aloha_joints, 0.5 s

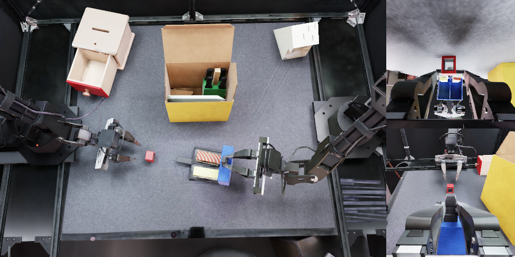R joints 43 5 53 -117 62 148, -124 -78 143, 18 95 -23, 98 -18 3, 16. L joints -19 -9 79 -12 -34 5, -68 191 45, -16 -80 -58, 98 -19 0, 43. Camera -285 9 1010, 29 0 -96, -2 -100 -1
[-0.339, -0.159, 1.379, -0.206, -0.601, 0.094, 0.79, 0.745, 0.079, 0.920, -2.035, 1.085, 2.592, 0.29]

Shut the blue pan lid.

[-0.339, -0.159, 1.379, -0.206, -0.601, 0.094, 0.79, 0.513, 0.015, 0.626, -1.436, 0.576, 1.838, 0.00]
